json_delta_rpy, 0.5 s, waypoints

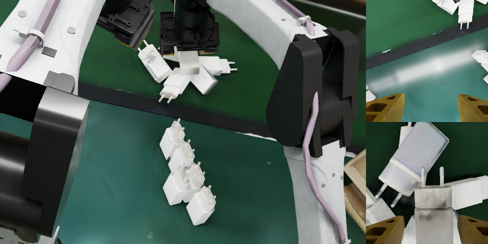R 469 15 67, 34 -18 -92, 14 -96 24, 48. L 296 164 243, 32 -9 -94, -33 -94 -2, 47. Camera -173 159 704, 58 -18 -79, 6 -96 27

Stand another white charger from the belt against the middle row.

{"right": {"position": {"x": 0.8, "y": -5.6, "z": -13.9}, "rotation": {"roll": -0.3, "pitch": 1.0, "yaw": 0.0}, "grip": 0.52}, "left": {"position": {"x": 0.0, "y": 0.1, "z": 0.0}, "rotation": {"roll": 0.1, "pitch": -0.1, "yaw": 0.0}, "grip": 0.52}}
